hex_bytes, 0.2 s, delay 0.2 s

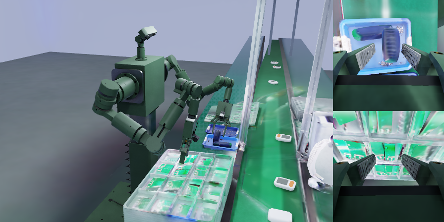R 83 715 1302, -15 99 4, -28 0 -96, 64. L 341 833 1842, -23 93 -28, -92 -11 38, 65. Base. Head 0 51. Camera 901, 0 34 94, 100 0 0

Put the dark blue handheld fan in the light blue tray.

8008008008008008004228047FD6AE8008008003A0800800800800800
